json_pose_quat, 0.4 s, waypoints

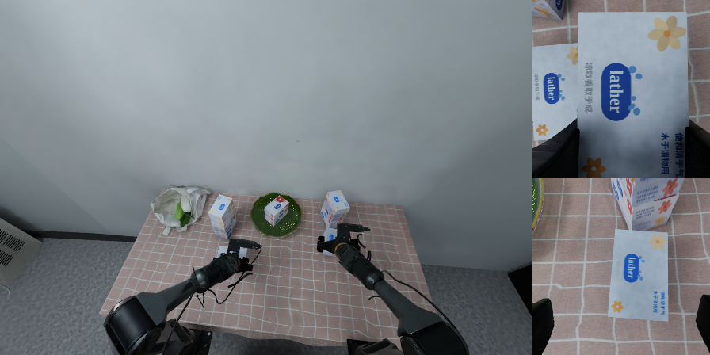R 346 -216 135, 59 -2 -81, -3 -100 0, 99. L 255 161 95, 39 -2 -92, -12 -99 -3, 54. Camera -43 29 962, 65 4 -76, 7 -100 1
{"right": {"position": [0.346, -0.216, 0.135], "rotation": [0.005, 0.950, -0.016, 0.312], "gripper": 0.099}, "left": {"position": [0.255, 0.161, 0.095], "rotation": [0.002, -0.978, 0.062, -0.200], "gripper": 0.054}}

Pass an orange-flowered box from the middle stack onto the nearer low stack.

{"right": {"position": [0.344, -0.228, 0.112], "rotation": [0.025, 0.955, -0.065, 0.289]}, "left": {"position": [0.249, 0.172, 0.090], "rotation": [0.002, -0.980, 0.018, -0.200], "gripper": 0.014}}
